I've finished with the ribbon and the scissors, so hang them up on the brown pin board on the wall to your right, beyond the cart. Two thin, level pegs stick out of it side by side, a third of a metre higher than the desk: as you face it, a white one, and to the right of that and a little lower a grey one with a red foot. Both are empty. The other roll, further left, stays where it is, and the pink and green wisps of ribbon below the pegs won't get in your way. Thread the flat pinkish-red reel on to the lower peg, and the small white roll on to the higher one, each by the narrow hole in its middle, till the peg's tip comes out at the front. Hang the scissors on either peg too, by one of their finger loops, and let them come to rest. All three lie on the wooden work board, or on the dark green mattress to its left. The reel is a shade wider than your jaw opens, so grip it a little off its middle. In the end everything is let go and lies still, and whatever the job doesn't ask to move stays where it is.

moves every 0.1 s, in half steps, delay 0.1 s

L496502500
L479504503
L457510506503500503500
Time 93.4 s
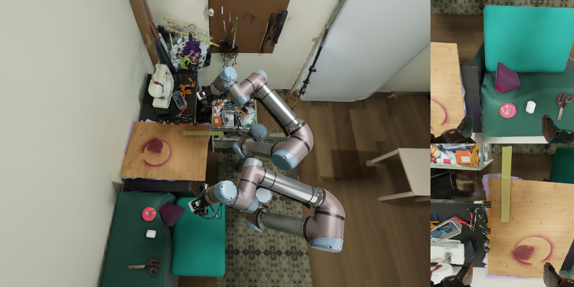C567 R479759420451587501499501400088 L478764281456590497501497400087

L428518511504502505500
L398528511505502506500
L370540508508502507500
L343556503509504509500
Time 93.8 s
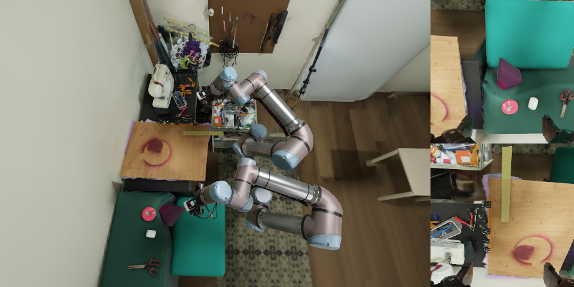C567 R479759420451587501499501400088 L469766282454589499500499400087

L324572494509504511500
L307590482509504516500
L299608468508506518500
L296626452507506521500
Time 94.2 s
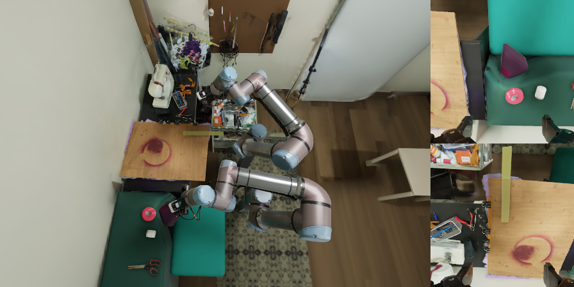C567 R479759420451587501499501400088 L447775281450586503498503400087

L301646434507506521500
L311662416505506522500
L360628429504504518500
L373638419504504518500
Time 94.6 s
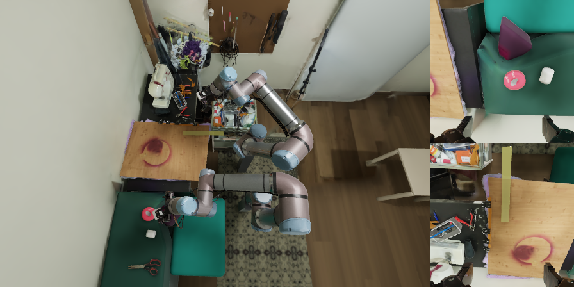C567 R479759420451587501499501400088 L424791274443582507496506400087

L388648408502504519500
L395668394501506522500
L406682380499506522500
L426688375497506523500
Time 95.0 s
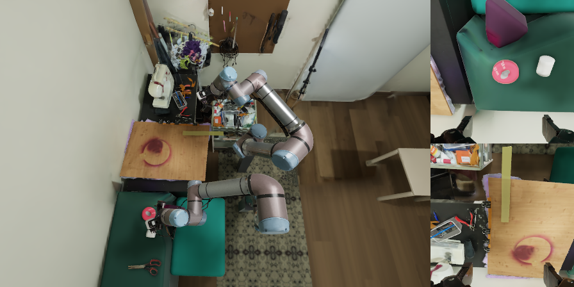C567 R479759420451587501499501400088 L410809263436577509493506400087

L448686374495506524500
L468678381495506524500
L486666390495504522500
L498648404494504520500
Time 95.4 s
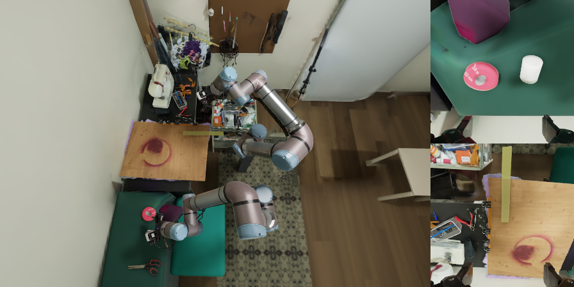C567 R479759420451587501499501400088 L403831248429570509490504401087

L508626420494504516500
L513602437495502513500
L513574455497502508500
L509548472
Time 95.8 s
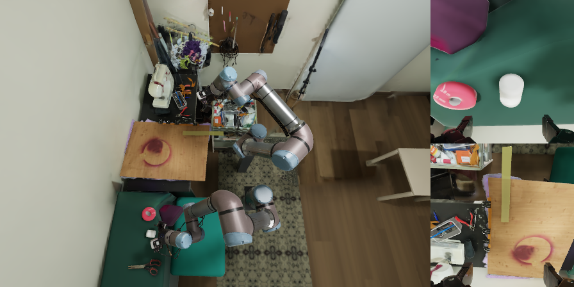C567 R479759420451587501499501400088 L404845239425565509489501401087

L506528484
L503516492
L502508495
L501504497
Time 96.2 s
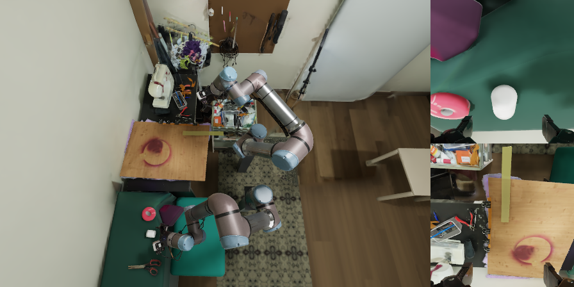C567 R479759420451587501499501400088 L405849237424565509489500401087

hold
hold
hold
hold
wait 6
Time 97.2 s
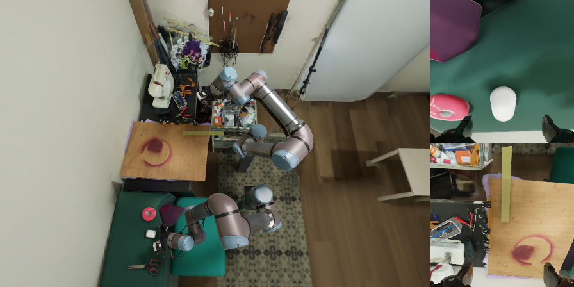C567 R479759420451587501499501400088 L405849237424565509489500401087

hold
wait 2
L494510501500500500481
L487520501500498500481
L482530504500498500481
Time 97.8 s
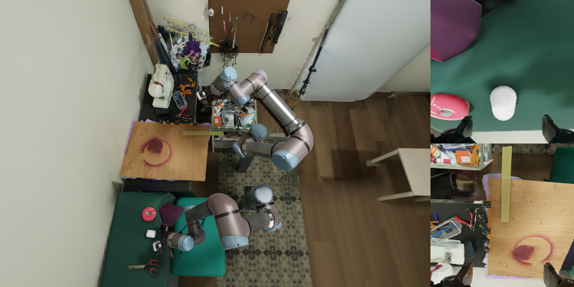C567 R479759420451587501499501400088 L404849237424565509489500401087

L478542505
L476544506500498500495
L475546507
L478538505
